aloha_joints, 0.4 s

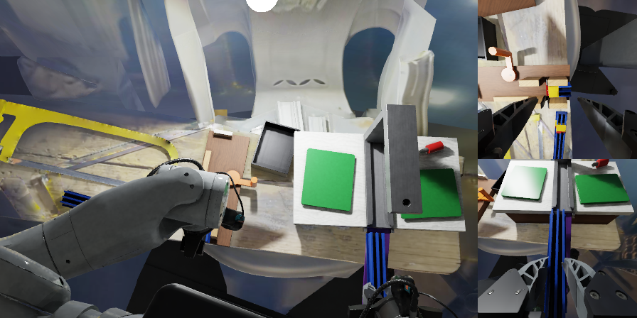R joints -88 -18 15 -122 66 4 -39, 199 -208 94, 47 16 -87, 31 -95 -1, 26. L joints 97 -55 -50 -113 63 53 -80, 202 142 80, 0 1 -100, -99 -15 -1, 69. Camera 88 22 992, 27 10 -96, 35 -94 0
[1.700, -0.964, -0.869, -1.964, 1.103, 0.922, -1.390, 0.88, -1.536, -0.309, 0.266, -2.124, 1.151, 0.077, -0.688, 0.33]

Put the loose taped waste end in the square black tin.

[1.719, -0.996, -0.886, -1.960, 1.131, 0.921, -1.403, 0.88, -1.588, -0.298, 0.330, -2.112, 1.144, 0.079, -0.659, 0.00]
